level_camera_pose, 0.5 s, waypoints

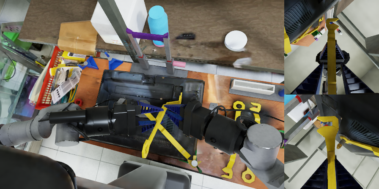R -43 634 116, -75 44 50, -10 66 -74, 18. L -62 600 89, 95 30 13, 11 -66 74, 42. Camera 854, -19 95 25, 98 20 0
R489658279425544550490566426018 L484650272595530513511434574042

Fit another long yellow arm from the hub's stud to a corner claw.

R489659279425544550490566426000 L484650272595530513510433574000
